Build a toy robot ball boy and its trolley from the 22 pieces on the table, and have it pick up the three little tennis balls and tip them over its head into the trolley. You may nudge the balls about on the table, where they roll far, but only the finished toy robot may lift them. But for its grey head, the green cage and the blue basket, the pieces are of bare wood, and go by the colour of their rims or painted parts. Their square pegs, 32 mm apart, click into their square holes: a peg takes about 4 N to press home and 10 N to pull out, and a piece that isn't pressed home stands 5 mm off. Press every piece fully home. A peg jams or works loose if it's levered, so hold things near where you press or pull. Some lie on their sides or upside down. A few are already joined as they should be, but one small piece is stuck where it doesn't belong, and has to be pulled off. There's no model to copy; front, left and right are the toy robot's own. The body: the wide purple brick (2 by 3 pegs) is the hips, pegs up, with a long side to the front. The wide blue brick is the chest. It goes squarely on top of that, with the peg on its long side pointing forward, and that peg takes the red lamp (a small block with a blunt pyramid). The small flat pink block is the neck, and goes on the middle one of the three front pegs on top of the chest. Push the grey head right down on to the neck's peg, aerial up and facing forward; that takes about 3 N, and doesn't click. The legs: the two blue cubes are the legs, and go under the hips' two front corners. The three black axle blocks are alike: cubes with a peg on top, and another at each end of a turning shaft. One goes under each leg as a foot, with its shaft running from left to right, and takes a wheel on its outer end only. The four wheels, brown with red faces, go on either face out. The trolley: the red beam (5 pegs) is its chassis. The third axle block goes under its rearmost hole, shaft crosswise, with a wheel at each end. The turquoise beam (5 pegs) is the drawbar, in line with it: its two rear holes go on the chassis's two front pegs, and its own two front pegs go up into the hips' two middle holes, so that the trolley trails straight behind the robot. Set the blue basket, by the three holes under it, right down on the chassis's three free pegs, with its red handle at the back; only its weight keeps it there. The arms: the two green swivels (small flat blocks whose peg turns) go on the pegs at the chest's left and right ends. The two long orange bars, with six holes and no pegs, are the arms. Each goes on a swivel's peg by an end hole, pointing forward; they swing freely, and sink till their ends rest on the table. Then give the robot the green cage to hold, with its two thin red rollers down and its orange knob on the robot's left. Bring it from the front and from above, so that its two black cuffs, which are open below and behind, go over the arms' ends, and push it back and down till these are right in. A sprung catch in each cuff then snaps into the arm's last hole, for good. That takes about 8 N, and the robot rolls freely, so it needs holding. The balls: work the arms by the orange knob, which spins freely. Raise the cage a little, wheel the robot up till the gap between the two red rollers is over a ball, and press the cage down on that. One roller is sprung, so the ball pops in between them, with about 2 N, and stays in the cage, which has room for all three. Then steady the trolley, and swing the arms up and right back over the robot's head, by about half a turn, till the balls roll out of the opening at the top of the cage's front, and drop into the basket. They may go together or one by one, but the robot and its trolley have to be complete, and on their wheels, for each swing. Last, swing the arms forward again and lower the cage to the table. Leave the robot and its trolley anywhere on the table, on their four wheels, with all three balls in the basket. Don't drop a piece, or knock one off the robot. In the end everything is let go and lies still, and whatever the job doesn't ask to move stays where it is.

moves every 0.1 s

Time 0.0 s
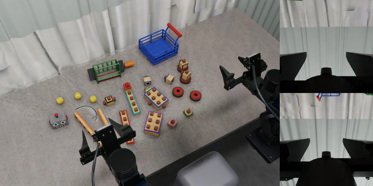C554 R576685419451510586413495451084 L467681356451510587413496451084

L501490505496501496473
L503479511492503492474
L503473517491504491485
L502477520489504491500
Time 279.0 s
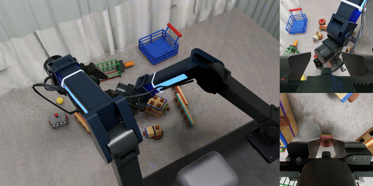C554 R487751400478597512446498416030 L475675393556565552553521417065

R496504501 L493504496499498505500
R497502501 L493504497499499504500
R497502502 L493505496499498504500
R498503501 L492505495499498505500
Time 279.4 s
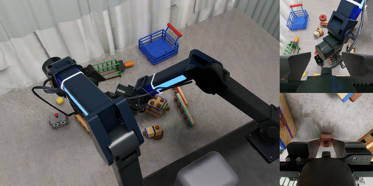C554 R487752400478597512446498416030 L473676392553567552553522418065

R499504501 L492505495499498505500
R498503502 L493504496499498504500
R498501502 L496503498499499503500
R498499501 L497501499
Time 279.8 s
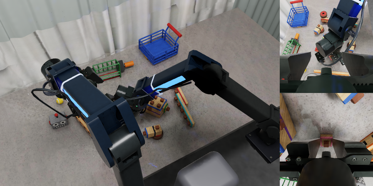C554 R487754400478597512446498416030 L471677391550569552554522419065

R498499502 L498501499
R498499502 L498501499
R498499502 L498501499
R498499501
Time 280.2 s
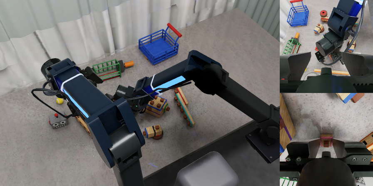C554 R487754400478597512447498416030 L471677391549570552554523419065

hold
hold
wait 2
R500500500500500500516
R500500500500500500516
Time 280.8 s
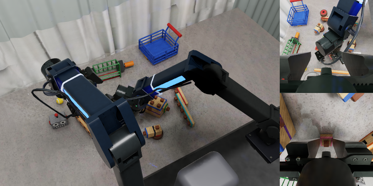C554 R486753400477597512447498416038 L471678390549570552554523419065

R500500500500500500513
hold
hold
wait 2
R503489499500499500500 L498498499
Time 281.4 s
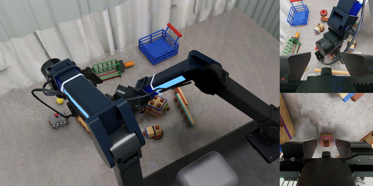C554 R487753400477597512447498415045 L471677390549570552554523419065

R505479497499498499500 L496496498
R504477498499493499500 L495495497
R503481499499489498500 L495495497
R504492500498485497500 L495495497
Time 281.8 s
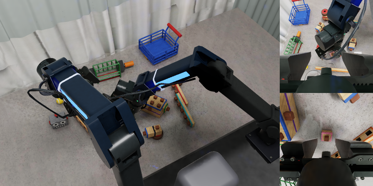C554 R488747400478597509455498411045 L468676390548570553554523419065

R503496500497482497500 L495495498
R501498501497480497500 L495495497
R501501500497478497500 L495495497
R502503499497478498500 L496495497
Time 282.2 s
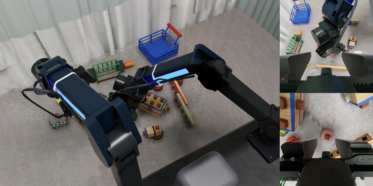C554 R488746401479598501478496403045 L466674388548571553554523419065

R502502499496478498500 L496495497
R501501499496478499500 L496494497
R502501499496478500500 L496494497
R502501498496478501500 L497494497
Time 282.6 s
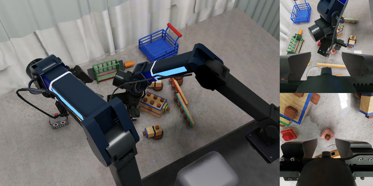C554 R488746403479598492504492400045 L463672387547571553554523419065

R502500498496478501500 L496494497
R502499498495478502500 L496494497
R502499498495478502500 L497495497
R503499498495478503500 L497494497
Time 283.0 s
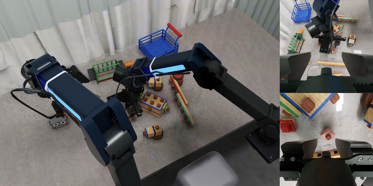C554 R489746405480596482530489405045 L461670386547571552554523419065

R503498497495478504500 L497494497
R503497497495478505500 L497494497
R502497497495478505500 L497494497
R502497497495479506500 L497494497
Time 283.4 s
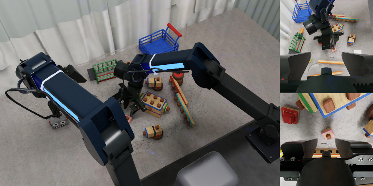C554 R489745407479594473555489417045 L459669385547571552554523419065

R504497496495479507500 L497495497
R504496497495479507500 L497495497
R503495498495480508500 L497494497
R503497496495481508500 L497494496
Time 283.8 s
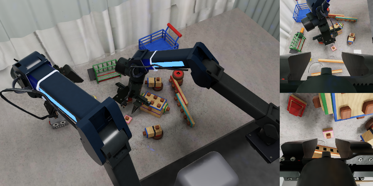C554 R489744409477591465574493433045 L457667383547571552554523419065

R502499494495482508500 L498494496
R501503492495488505500 L499495497
R500505490496493503500 L500496499
R500505490497495502500 L500497499
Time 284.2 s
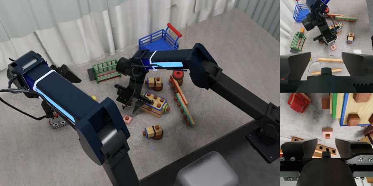C554 R489745409476588460583497444045 L456666382548571552554523419065

R499505490497496502500 L500497499501501498500
R498505491497497502500 L500497499
R499503492497498501500 L501498500
R500501493497499500500 L502498501
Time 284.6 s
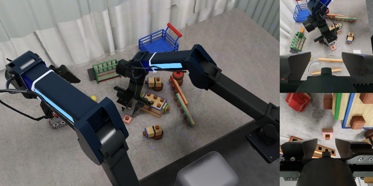C554 R488747408476588459585498447045 L456665381548570552554523419065

R501499493497499500500 L502498501
R501499494 L502499501
R501499494 L502499501
R500499494
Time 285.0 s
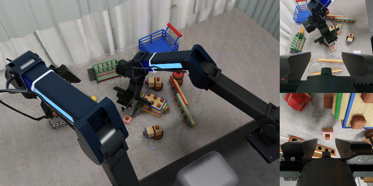C554 R488747408475587458585498447045 L456665382549570552554523419065

R500499495
R501500496
R501500498
hold
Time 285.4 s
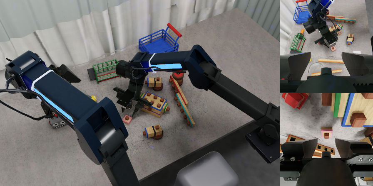C554 R488747407476587456585497447045 L456665382549569553554523419065

hold
hold
hold
R498506498
R497511495500501499500
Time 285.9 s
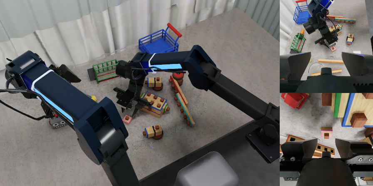C554 R488748407476587456585497447045 L456665382549569553554523419065

R497510495
R496508497
R496508497
R497509498
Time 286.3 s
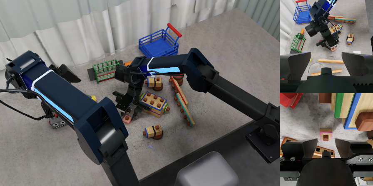C554 R487751404477587456585496447045 L456665382549569553554523419065

R498507498
R498505499
R498505499
R497506498
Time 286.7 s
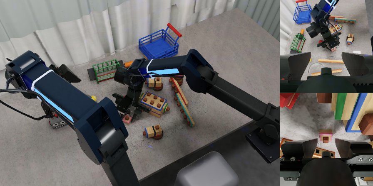C554 R487753403477587456585496447045 L456665382549569553554523419065

R498506499
R498503500
R499501501
R499500501501501500460
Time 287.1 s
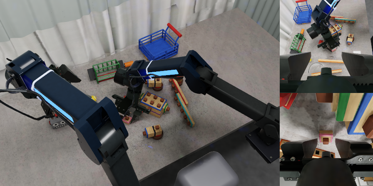C554 R486755403477587456585496447038 L456665382549569553554523419065

R499501501501500500460
R499499502501500500470
R499500501501500500470
R501501501501500500470
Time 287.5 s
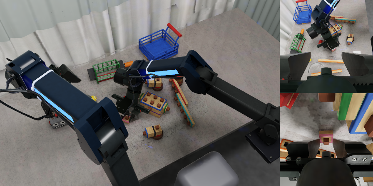C554 R486754403476587456585496447031 L456665382549569553554523419065

hold
hold
hold
hold
R501488502
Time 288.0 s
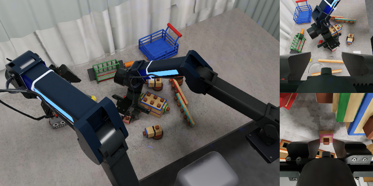C554 R486754403477587457585496447031 L456665382549569553554523419065

R503477503
R508468506
R515467509
R525469513
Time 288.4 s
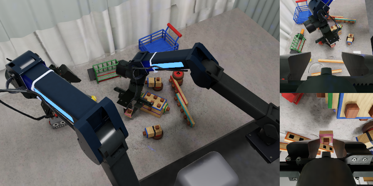C554 R490743406476587457584497447031 L456665382549569553554523419065

R532470515
R535472514
R536474512
R531481508
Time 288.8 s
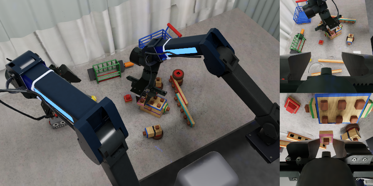C554 R503733412476587457584497446031 L456665382549569553554523419065

R523488505
R517492503
R509495501
R507499502
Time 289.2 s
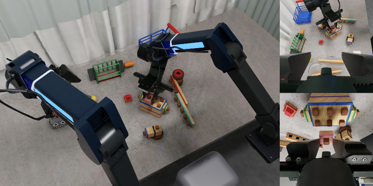C554 R509730413476587457584497447031 L456665382549569553554523419065

R507502502
R507502503
R504503503
R502504502
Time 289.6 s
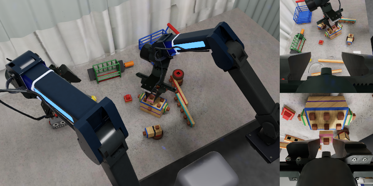C554 R512732414476587457584497447031 L456665382549569553554523419065

R501506502
R502507502
R502505501
R501503500
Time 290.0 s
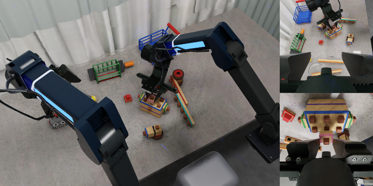C554 R512733415476587457585497447031 L456665382549569553554523419065

hold
hold
hold
hold
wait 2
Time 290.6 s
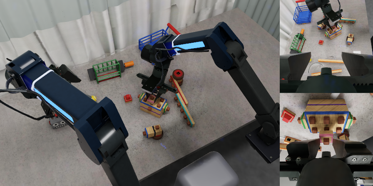C554 R512734415476587457585497447031 L456665382549569553554523419065

hold
hold
R501501500
R502503500
R502504500
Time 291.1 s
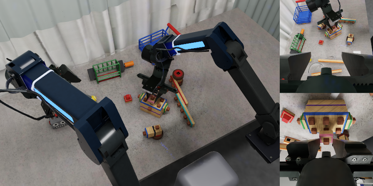C554 R513734415476587457585497447031 L456665382549569553554523419065

R501503500
R500503500
R500503500
R500503500
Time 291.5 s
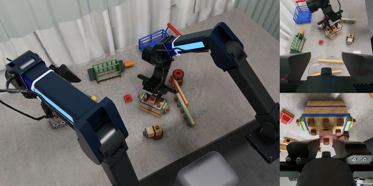C554 R513736415476587457585497447031 L456665382549569553554523419065

R500503500
R500503500
R500503500
R501503501
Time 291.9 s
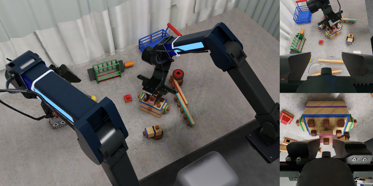C554 R512737415475587456585497447031 L456665382549569553554523419065

R501503501
R502502501
R502502501500499498490
R502502501
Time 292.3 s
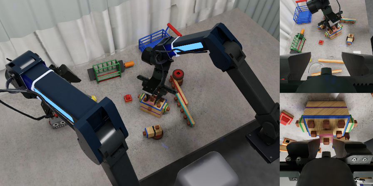C554 R512737415476586456585497447031 L456665382549569553554523419065

R502501501
R502500501
R502501501
R502501501
R502501501
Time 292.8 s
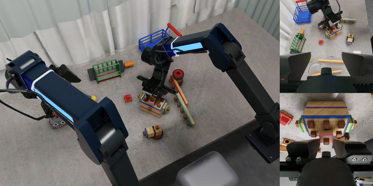C554 R512737415476586456585496448031 L456665382549569553554523419065

R502501501
hold
hold
hold
R503504501502500500490
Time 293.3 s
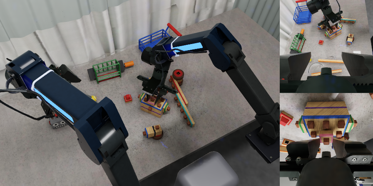C554 R513737415477587456585496448031 L456665382549569553554523419065

R505508501503500499490
R507512501503500496490
R509514501503500493490
R511516501503500491490
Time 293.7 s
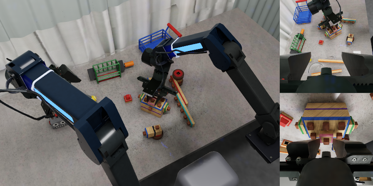C554 R513739415477587457585497448031 L456665382549569553554523419065

R510513501502500492490
R511515502502500492490
R513518502502499492490
R514520503502499492490
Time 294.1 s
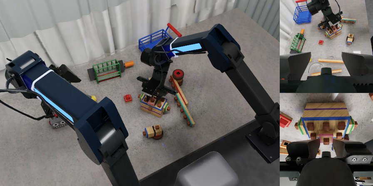C554 R513739415478587456585495448031 L456665382549569553554523419065

R514521503502499492490
R514521503503499494490
R515521503503499495490
R515521503504500494490
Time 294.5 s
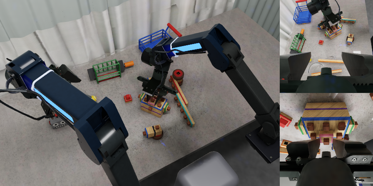C554 R513739415477586455585496448031 L456665382549569553554523419065

R514521503505500492490
R514521503505500491490
R515521503505499491490
R514521503505499491490
R514521503506499491490
R514521503506499491490
R515521503505499491490
R515521504505499491490
R515521503505499491490
R511517503505499493490
R509512502504500495490
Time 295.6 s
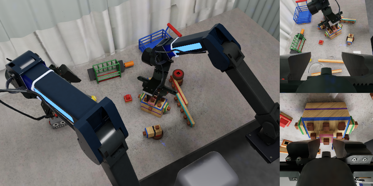C554 R513739415476586455585496448030 L456665382549569553554523419065

R506509501502500496490
R503505500501500497490
R502501499500500499490
R499497498499500501490
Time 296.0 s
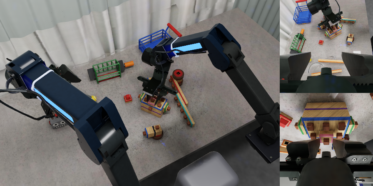C554 R513739415476586455585496448030 L456665382549569553554523419065

R499498498499500500514
R500499498499500500508
R499499498499500500506
R498498498
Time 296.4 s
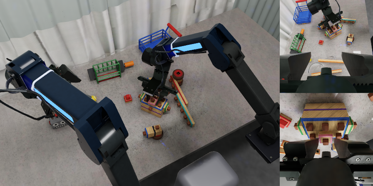C554 R514739415478587456585495448039 L456665382549569553554523419065

R498498498
R497499498
R500487503
R503475509
R506464513498501502509
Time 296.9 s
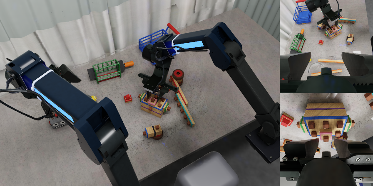C554 R514734417477586455585495447040 L456665382549569553554523419065

R507458513498502503509
R510462513496504504505
R512467516495506504500
R517481523494510505500
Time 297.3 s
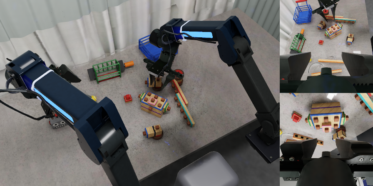C554 R518721424471584454581496442047 L456665382549569553554523419065

R519492527493511507500
R513498519495508506500
R512502518496508506500
R516505521495510508500
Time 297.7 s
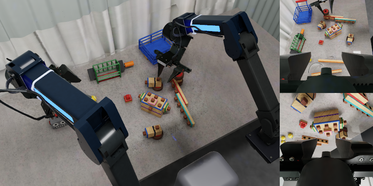C554 R525721432459578453573497432047 L456665382549569553554523419065

R514504520496509508500
R519504525496510508500
R519504524496510509500
R516504520496509508500
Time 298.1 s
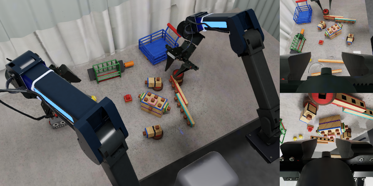C554 R533724441446571455563498422047 L456665382549569553554523419065

R520504521497510508500
R522504521497511509500
R520503519498510508500
R521504520499510508500
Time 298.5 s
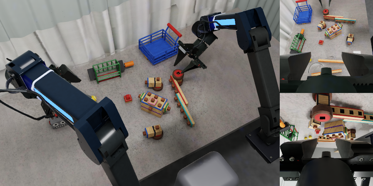C554 R542726448434565461551500414047 L456665382549569553554523419065

R523505520499510509500
R520505517499509508500
R519511515499509507500
R517517514499508508500
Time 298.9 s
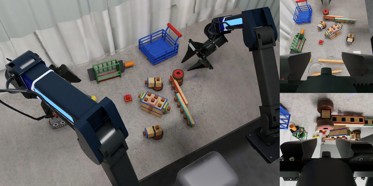C554 R550730454425558469540502408047 L456665382549569553554523419065

R512515510499505506500
R507516507500504504500
R501517504501503503500
R500519502500502503500
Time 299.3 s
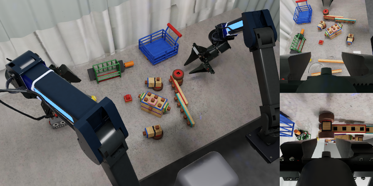C554 R553738456421555472536503407047 L456665382549569553554523419065

R501514503500502502500
R498510502
R495508501
R494507499
